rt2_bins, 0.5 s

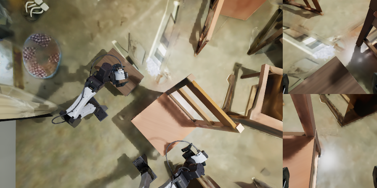R 383 -341 624, 74 -1 -68, 6 -99 8, 98. L 341 324 606, 72 -25 -65, -45 -88 -17, 98. Camera 289 88 1667, 5 6 -100, 77 -63 0

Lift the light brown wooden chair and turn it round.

0 155 139 111 127 102 130 0 155 105 113 149 85 69 0
